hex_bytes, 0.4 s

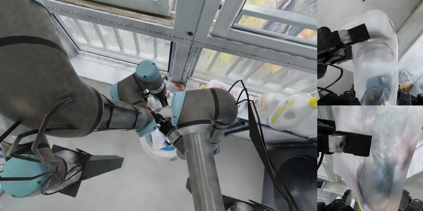R -47 890 233, -67 14 73, 31 94 11, 83. L 25 847 276, 21 98 -1, -35 9 93, 60. Camera 1097, 0 96 27, 100 0 0

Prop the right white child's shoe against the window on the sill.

80E7FD7D580080080000E7F5806801800800800C61
